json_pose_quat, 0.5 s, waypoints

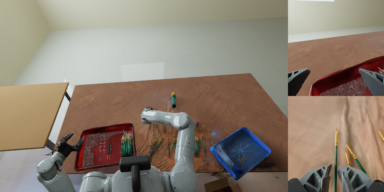R 547 -124 16, 39 -17 -90, -39 -92 0, 15. L 357 409 217, 89 -35 -28, -37 -93 -1, 79. Camera -120 -42 1152, 65 -3 -76, -8 -100 -3
{"right": {"position": [0.547, -0.124, 0.016], "rotation": [0.043, 0.957, -0.193, 0.214], "gripper": 0.015}, "left": {"position": [0.357, 0.409, 0.217], "rotation": [0.109, 0.786, -0.153, 0.589], "gripper": 0.079}}

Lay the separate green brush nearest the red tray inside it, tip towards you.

{"right": {"position": [0.548, -0.124, 0.010], "rotation": [0.044, 0.956, -0.192, 0.215], "gripper": 0.000}}
